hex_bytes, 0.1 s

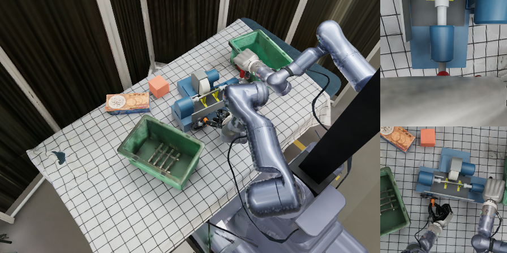R 238 922 853, -4 100 8, -49 -9 87, 36, tips -13 92 122, -28 122 144, -27 72 89, -41 85 76, -54 84 63. L 77 994 641, -88 41 24, 48 74 47, 18, tips 0 100 109, 18 120 135, 22 85 85, 38 88 75, 62 88 84. Camera 1081, 0 85 53, 100 0 0

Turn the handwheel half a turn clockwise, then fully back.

7FC7FE8018008008009298008008008008008008008008008008008008008008007DE7A9845800800800FFF800800800800800800800800800800800800800800800
